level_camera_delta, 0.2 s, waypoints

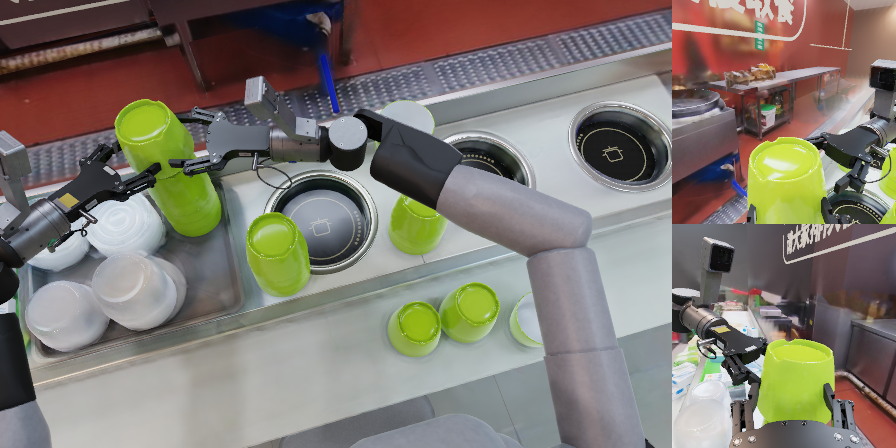R -238 653 436, -100 -1 1, 1 -3 100, 70. L -311 665 413, 58 23 79, 81 -3 -59, 70. Camera 1047, 0 91 41, 100 0 0

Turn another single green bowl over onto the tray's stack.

R492504489498499500499 L508498500502502502500
